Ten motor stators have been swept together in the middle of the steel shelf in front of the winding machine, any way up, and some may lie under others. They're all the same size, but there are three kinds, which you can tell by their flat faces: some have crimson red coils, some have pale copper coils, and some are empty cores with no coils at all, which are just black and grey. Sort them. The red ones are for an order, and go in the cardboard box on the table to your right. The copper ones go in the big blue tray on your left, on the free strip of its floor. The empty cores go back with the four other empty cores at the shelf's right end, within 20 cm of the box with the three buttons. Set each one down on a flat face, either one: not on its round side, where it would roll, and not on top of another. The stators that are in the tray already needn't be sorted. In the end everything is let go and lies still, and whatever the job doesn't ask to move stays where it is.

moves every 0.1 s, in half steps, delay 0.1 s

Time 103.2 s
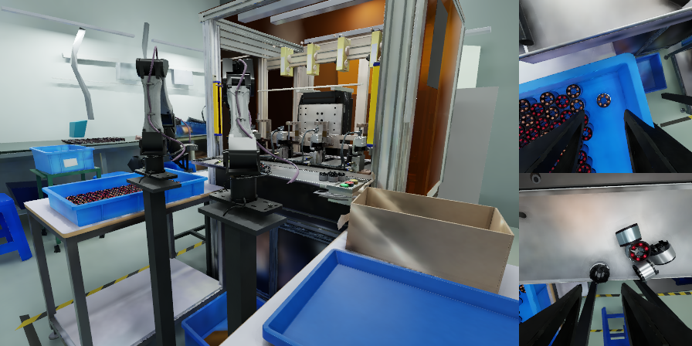C512 R479550538513597520576503435049 L410569565540590520551496414048

R496496503
R497496505
R496498503
R496498503
hold
hold
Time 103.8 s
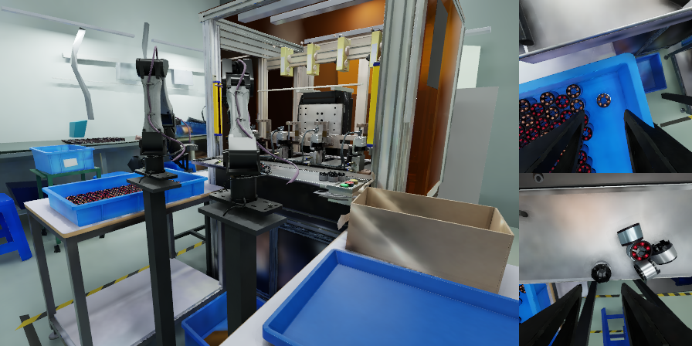C512 R478550538514597520577502436049 L410569565540590520551496414048

hold
hold
R503520504500498498500
R501536506502494498500
R501538506
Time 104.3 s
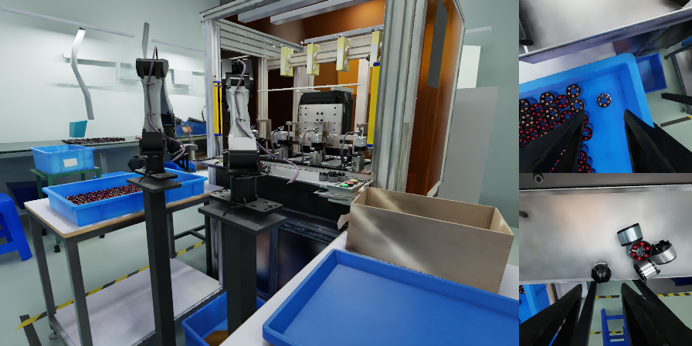C512 R479550538515597521576502436049 L410569565540590520551496414048

R500544502
R501542504
R503540504
R502538502
R504534499
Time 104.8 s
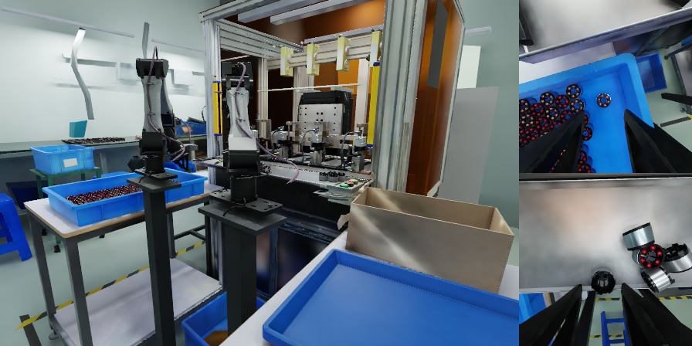C512 R479556539515596522577502436049 L410569565540590520551496414048

R504532497
R504530497
R506532497
R506528497
R505524495
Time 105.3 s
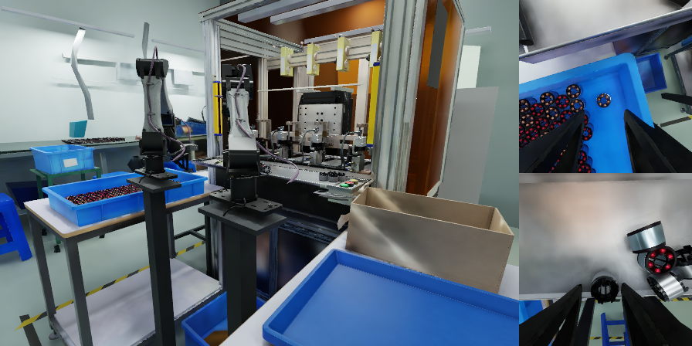C512 R478559540515596522577502437049 L410569565540590520551496414048

R505518493
R505516493
R505514493
R505512493
R505510493
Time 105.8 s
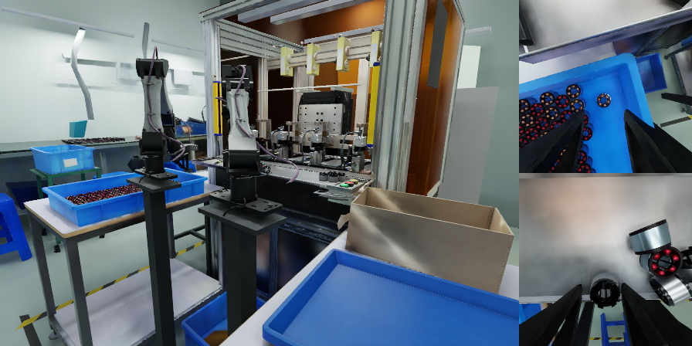C512 R478561540515596522578502437049 L410569565540590520551496414048

R503508495
hold
hold
hold
hold
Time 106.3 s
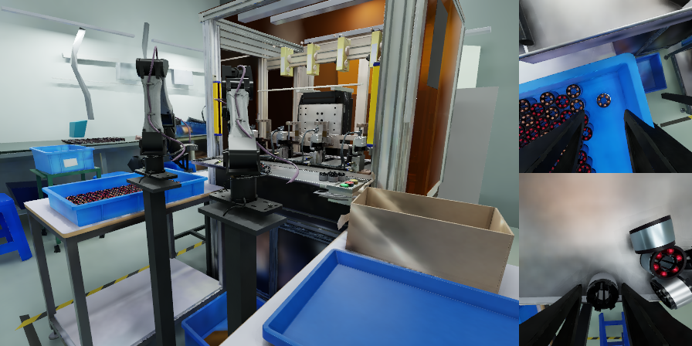C512 R479562539515596522578501438049 L410569565540590520551496414048

hold
R500500500498500502460
R500500500498500502460
R500500500498500502467
R500500498498500500467
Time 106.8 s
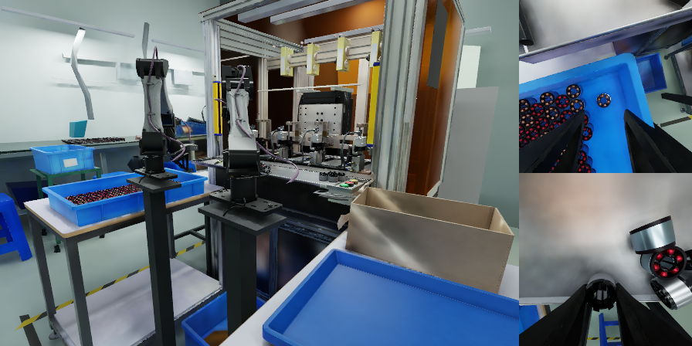C512 R479562539515596522578501438034 L410569565540590520551496414048

R500500498498500500467
R500478500
R498458502
R498428502
R498408502
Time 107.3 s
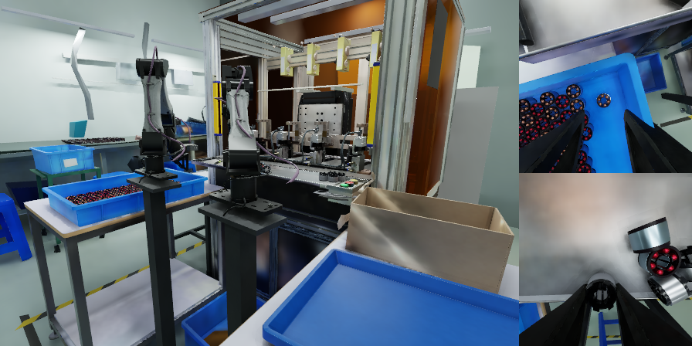C512 R479559539516597520578500438034 L410569565540590520551496414048

R507402493
R517400481
R539416462
R557420451
R567426446508500501490
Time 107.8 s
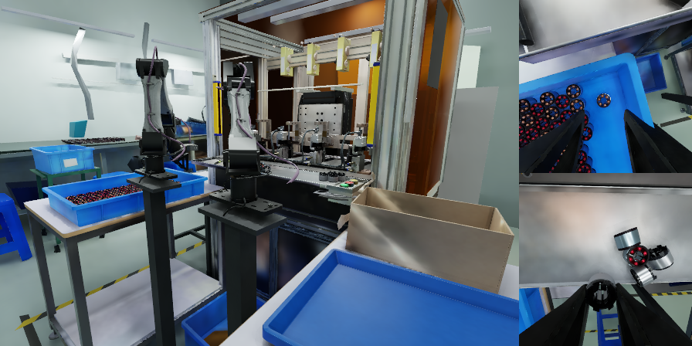C512 R483550535516597516578498438034 L410569565540590520551496414048

R569436449512498502490
R563450458514496502490
R552458468514496502490
R538460482516496500490
R529460490516494500490
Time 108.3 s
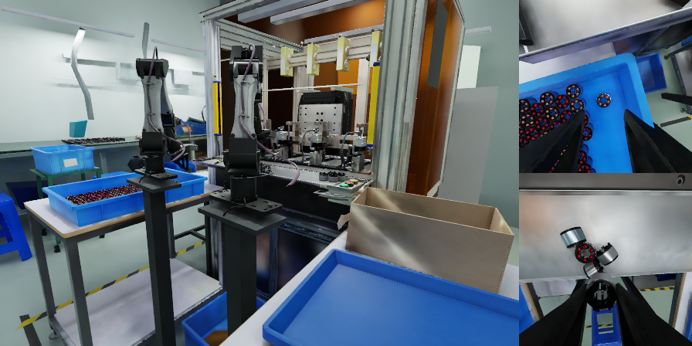C512 R498547523516598514577497436034 L410569565540590520551496414048

R523462493516496500490
R519462493514496500490
R516462496514496500490
R516462498514498500490
R514462498514498500490
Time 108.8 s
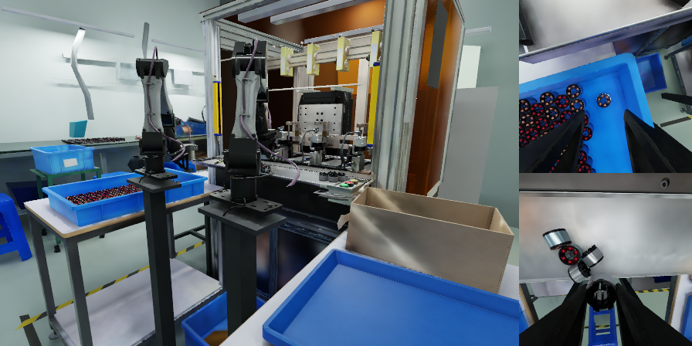C512 R502547520515598514578497437034 L410569565540590520551496414048

R512462498514498500490
R510462499514498500490
R512462496514498500490
R508462499514498500490
R505462503514498500490
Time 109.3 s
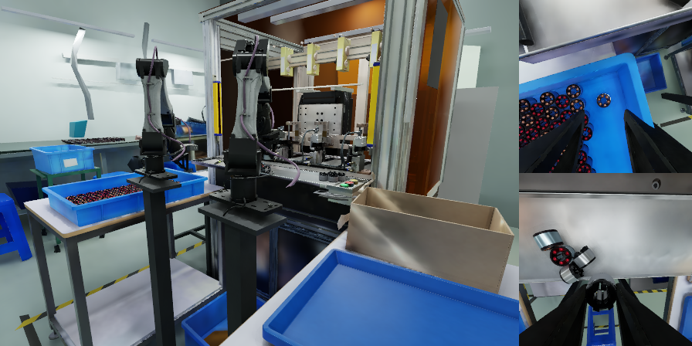C512 R505547517515598515578498437034 L410569565540590520551496414048

R499462508514498500490
R497464508514498500490
R497464507512500500490
R497464507512500500490
R499466506512500498490
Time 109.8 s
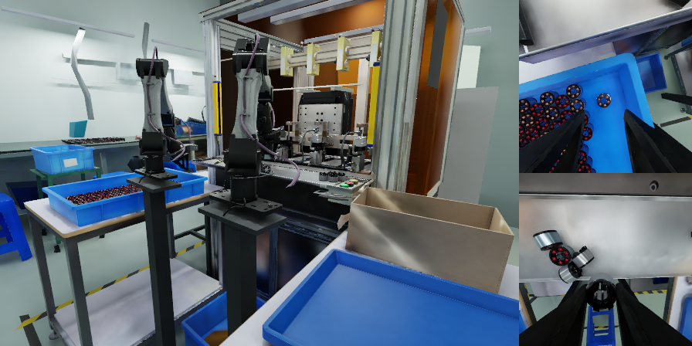C512 R505545518515597517578499438034 L410569565540590520551496414048

R499478504508500499490
R500494502
R500506500
R500508500
R500506500
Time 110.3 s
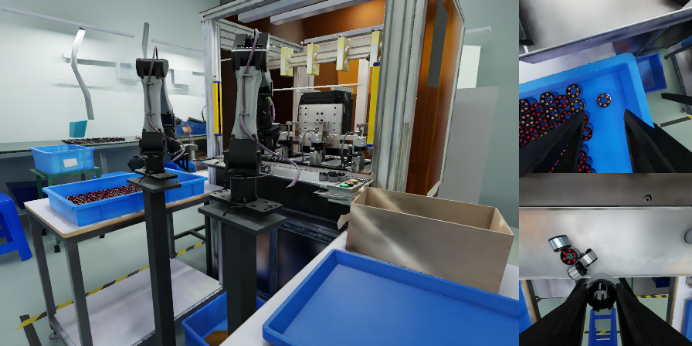C512 R505541518515597521578501438035 L410569565540590520551496414048

R500506500
R500506500
R500506500
R502506500
R502506500
R500506500
R500506500
R500506500
R500506500
R500504500
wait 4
R518500485 L502478500
R536504472 L504456499500498498500
R556506453 L523436493501494496500
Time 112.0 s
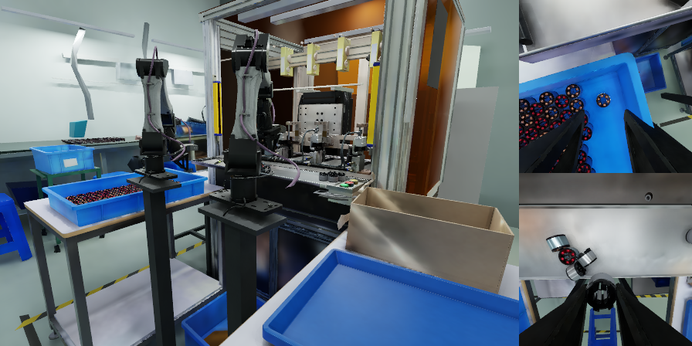C512 R506543518515597520578501438035 L410569565540590519551495414048

R567494446 L543420490505490491500
R567478450508496499490 L564428480504484487500
R562468456512494498490 L579446470499480482500
R561474459512492498490 L583468459495476481500
R560482455510492499490 L581476460495474479500
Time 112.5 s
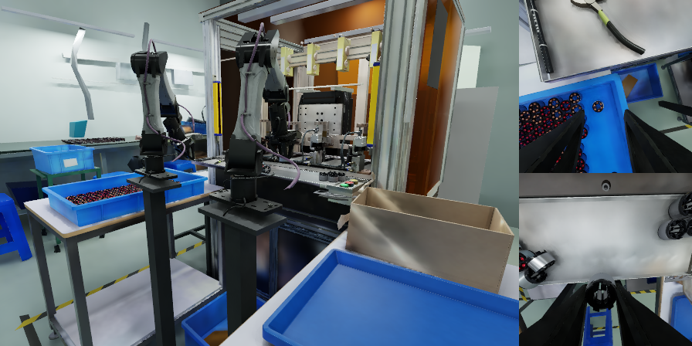C512 R520547505516598516576498435035 L419556563542587525556497417048

R560486453510492499490 L580476470501472480500
R560486453510492499490 L580474478505470479500
R560486455510490499490 L579474484507470481500
R560488457510490499490 L575476489507468481500
R561494459510490499490 L574478493508466483500
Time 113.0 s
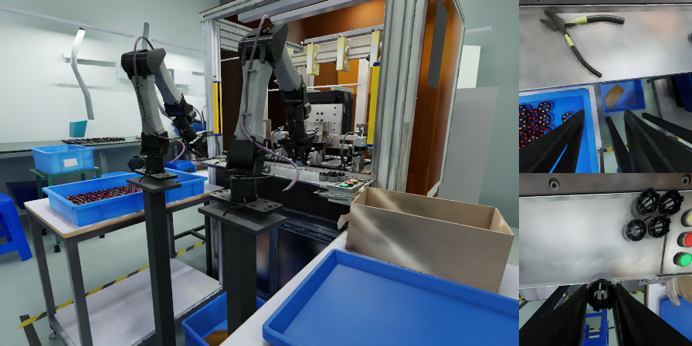C512 R534548493515598516575499434035 L437553554550582528563488423048

R558500457508490499490 L572480493508464483500
R553512462508490497490 L572480495510464482500
R550522466510490497490 L570478498511462480500
R535538479510488497490 L571478500513462480500
R525548490510490499490 L571474502515460478500
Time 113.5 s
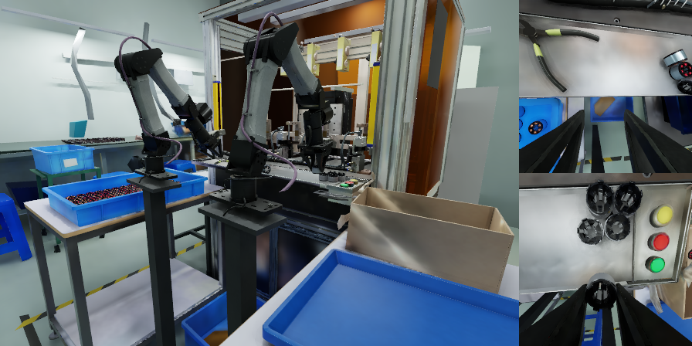C512 R547553482516597516575499434035 L454553547553578534571482431048

R513548504508490499490 L571472504515460478500
R504544512506492499490 L574474505513460478500
R500524512506494499490 L571480504513460478500
R500508512508494499490 L574478505513460478500
R497500510506496499490 L580466510516458473500
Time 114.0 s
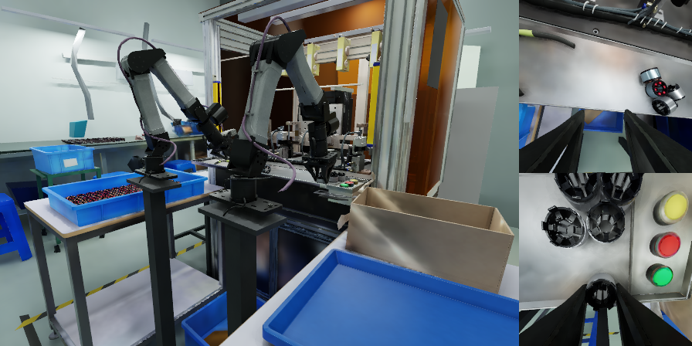C512 R550562481516597518577499436035 L471554540553573543578477442048

R495500507506496501490 L585458514518458471500
R493502505504496501516 L585456514518460469500
R492502503504496501516 L575458515516462471500
R494500503502498502513 L559462516515468476500
R496498503 L549466517513472480500
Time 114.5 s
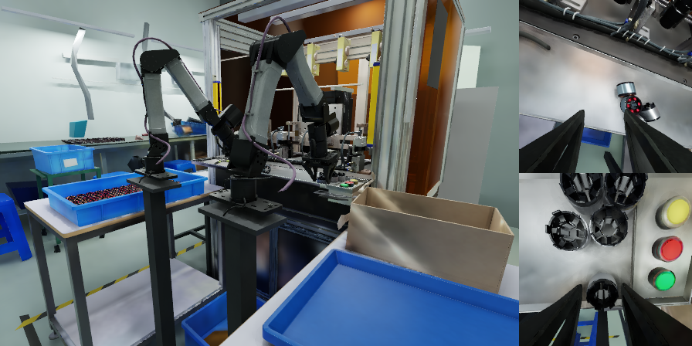C512 R549562481516597519577500437048 L485553537553567553583472452048

R498496502 L541470514513478482500
R498496502 L536474513512480486500
R498496502 L532474511510484488500
R500496500 L528474512510486488500
R500496500 L524478513511488490500
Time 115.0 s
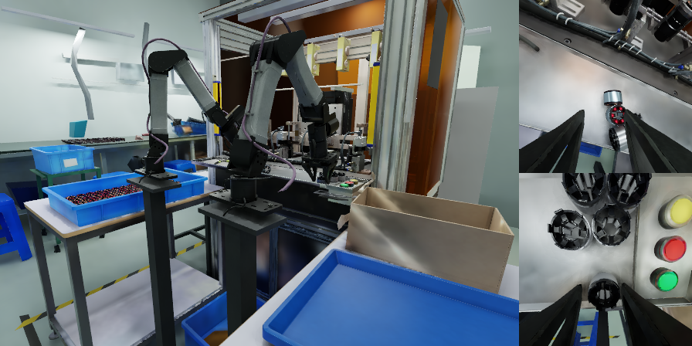C512 R549562481515597520577501437049 L492551537552563558585469458048

R500496500 L522486511509490493500
R500496502 L522490511509490493500
R500496500 L524486511509492493500
R500496500 L520482511511492490500
L516478512511492490500
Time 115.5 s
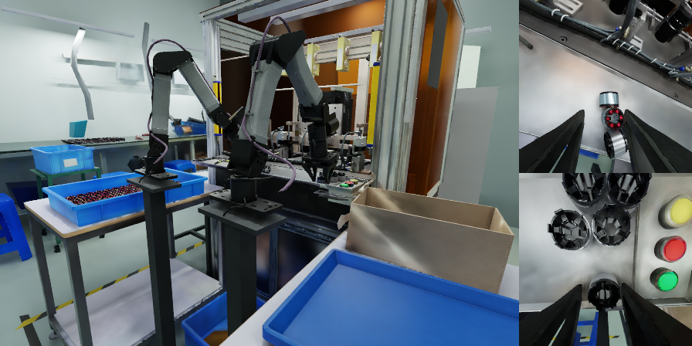C512 R549562481515597520577501437049 L495553537551563559586469459048

L512476512511492492500
L510478511509494493500
L510478511509494493500
L509478509509494493500
R500496502 L509480509507494495500
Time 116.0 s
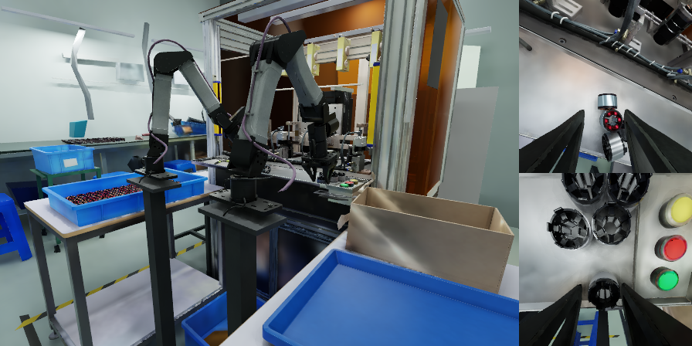C512 R549562481515597520577501437049 L496552538551561560586468460048

R500496502 L507486507505496495500
L503492506
hold
L498504500
L498504498
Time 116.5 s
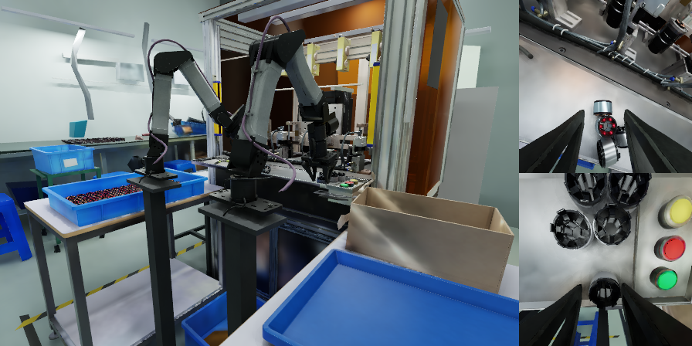C512 R549562481515597520578501437049 L497550539552557563586467460048

L498504498
L498504498
L498504498
L498504498
L498504498
L498504498
L498504498
L498504498
L498504498
L498504498
L498504498
L498504498
L498504498
L504520501
L510534503
L512530502
L519520505
L525508508503500490500
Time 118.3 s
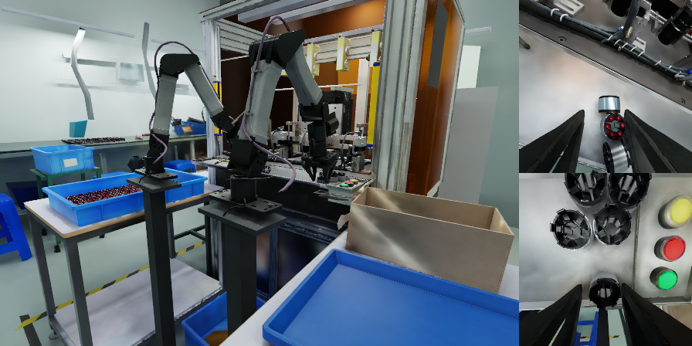C512 R549562481515597520578501437049 L497556539549561563587470461048

L528506510503500490500
L526506512503500490500
L528498512503500490500
L530494512502502488500
L528492510503502490500
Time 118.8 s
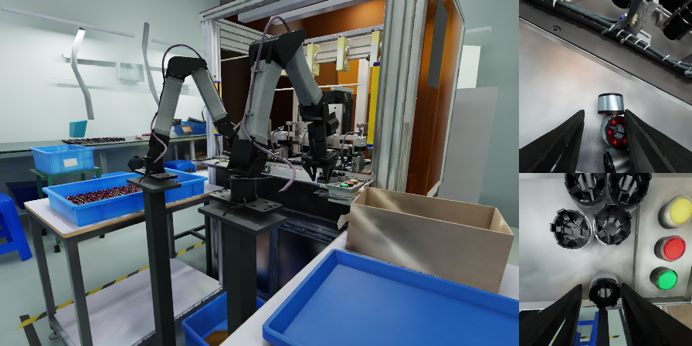C512 R549562481515597520578501437049 L498561539549561563587470461048

L526496510503502492500
L524500511503502493500
L520498509501502494500
L515496508
L511494506
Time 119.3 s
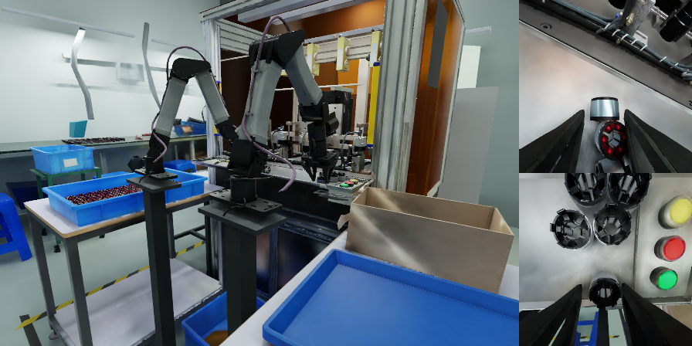C512 R549562481515597520578501437049 L501562540551559563586468461048

L511494506
L511494506
L509494507
L509494507
L507492505
L507492503
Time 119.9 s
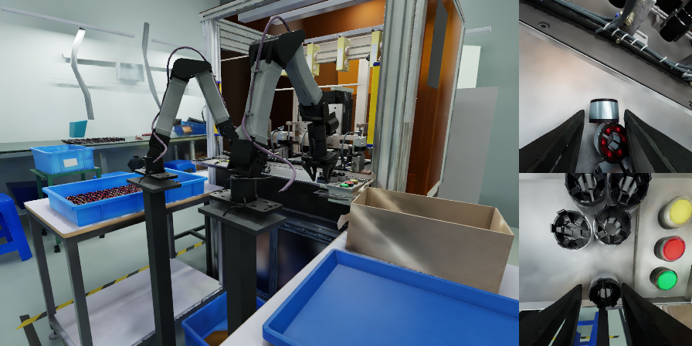C512 R549562482515597520578501437049 L502562541551559562586467460048

L504494501
L502496502
hold
hold
hold
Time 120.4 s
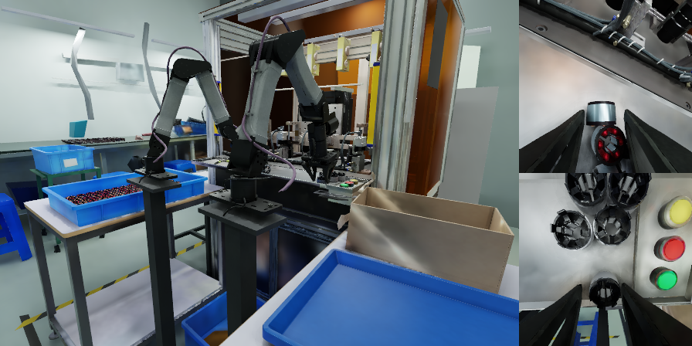C512 R549562482515597520578501437049 L502562541552558562585467460048

L500498500500498500460
L500498500500498500460
L498500500500498500468
L496502499500498502467
L496502499500498502467
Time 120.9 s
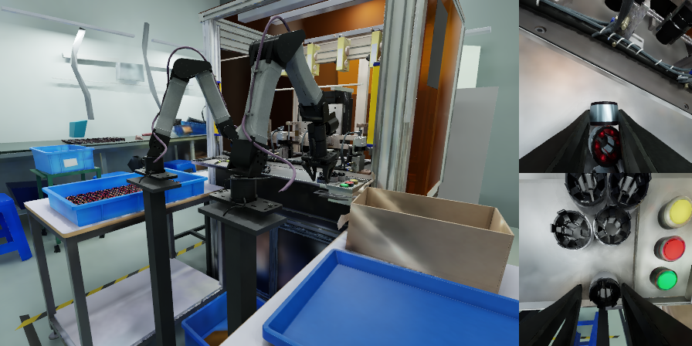C512 R549562482515597520578501437049 L503561541553558562585466460034

R504478499 L496482501
R506454497 L498462500
R506426497 L500434500
R503412493 L500408500
R498422488 L484404502499498496490
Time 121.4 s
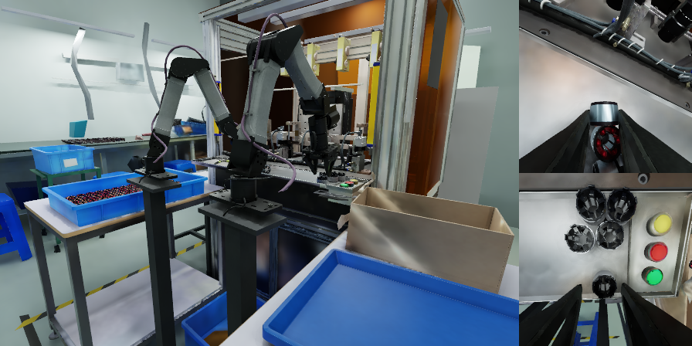C512 R550554483517596522578501437049 L502558541551560562586468460034

R493442483495500505500 L464416505497496496490
R489474477493500507500 L434452506488494504490
R489496479493500507500 L414482505481492509490
R491506483495500505500 L401510500473492512490
R496504488 L398522495470494513490
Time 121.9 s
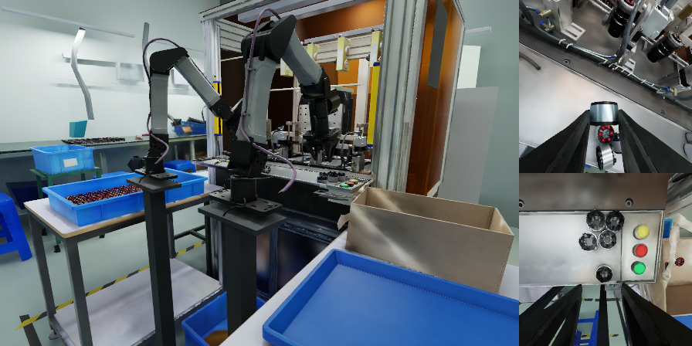C512 R550544483517596521578501437049 L495544544550560563587465464034

R499504490 L405524490467494511490
R499504490 L417522488469496509490
R499504492 L435518483475498506490
R497504494 L445518484477498505490
R497504494 L453516483481500505490
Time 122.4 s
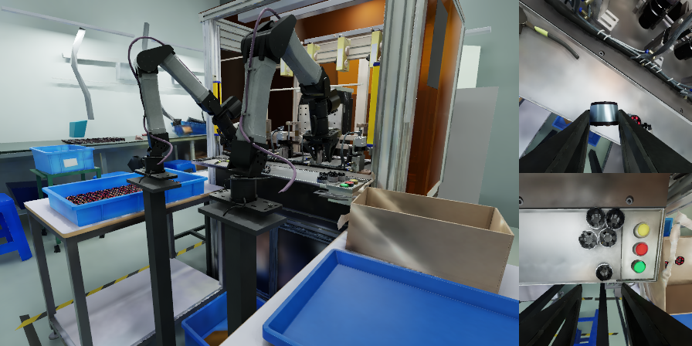C512 R550544482516596521578500437049 L479546545542572555591466475034

R497506494 L458512486482498503490
R497506494 L463510485486500502490
R497504496 L471508484488500502490
L476508485490500501490
L476508487490500501490
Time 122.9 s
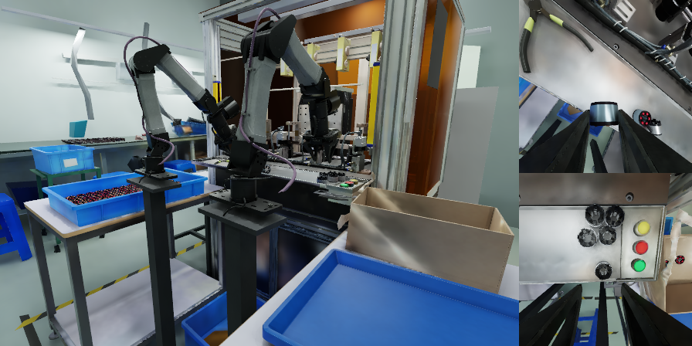C512 R549544482516597520578500437049 L473547544539577550592466480034

L472506490490500499490
L472506490490500499490
L478504487492502501490
L486504486496504501490
L490502485
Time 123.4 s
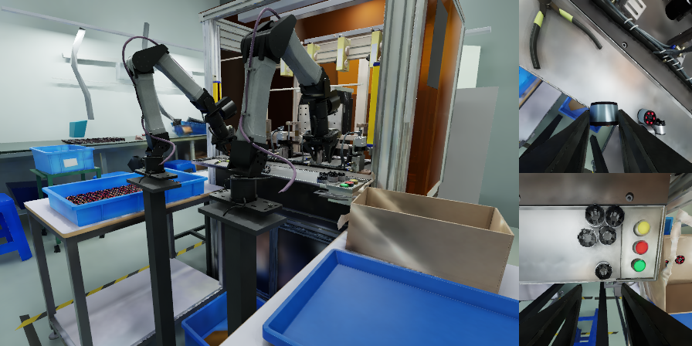C512 R549544482516597520578500437049 L469548544537579548593466484034

L492502489
L494500489
L494500489
L495500493
L497500494
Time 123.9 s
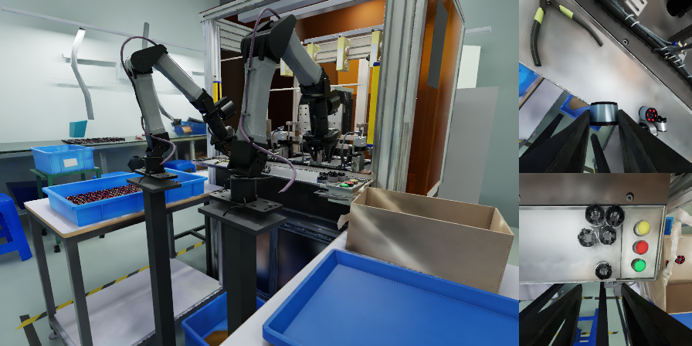C512 R549544482516597521578501437049 L469548543538580547592466483034

hold
hold
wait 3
L478504503496498501490
L456508504494498501490
L432514506486494504490
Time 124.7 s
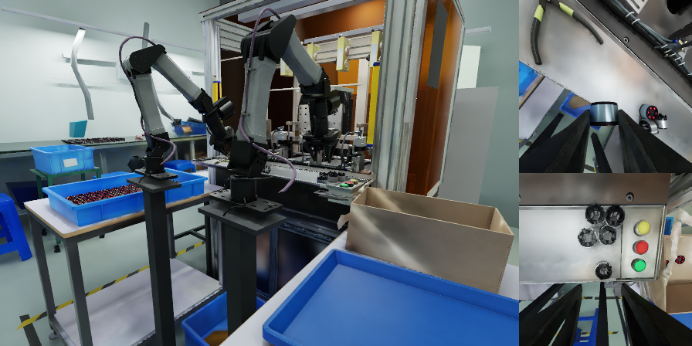C512 R549544482516597521578501437049 L467548543538580546592465483034

L424518503481494507490
L423520501475496508490
L421524496471496508490
L420526492467498509490
L421524487467498509490
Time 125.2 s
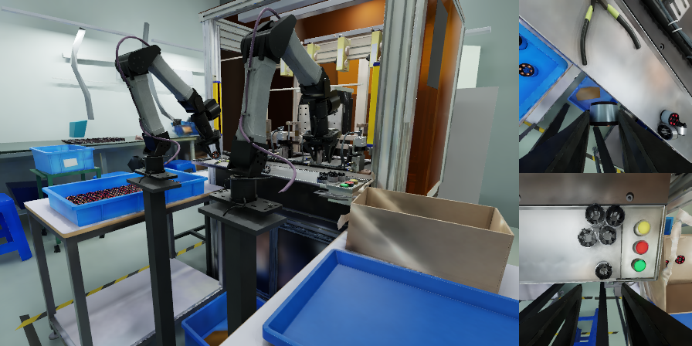C512 R549544482516597521578501437049 L450551546531586540595468496034

R486500514498496500500 L424522489467500509490
R470500529498492500500 L428518492469500507490
R454500547496484501500 L429518496469500507490
R442500561494476501500 L431516498469500507490
R443500565494474501500 L431520500469500507490
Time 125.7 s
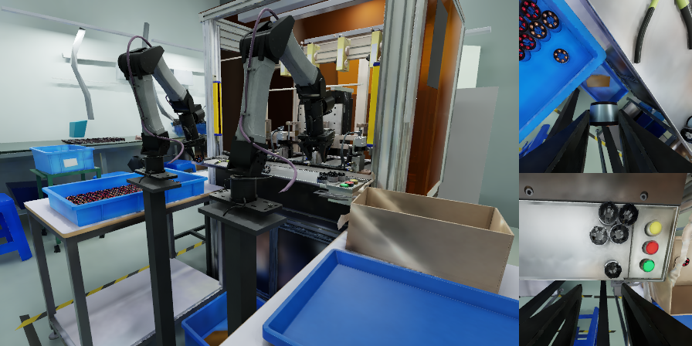C512 R544544485514597521582501442049 L432555545524594525596474509034

R447504566492472501500 L431522500466500505490
R447512562490472501500 L431528498466500505490
R444514561488470502500 L433532498466500505490
R442512561488468502500 L437540497468500505490
R442512561488466502500 L439546497468498505490
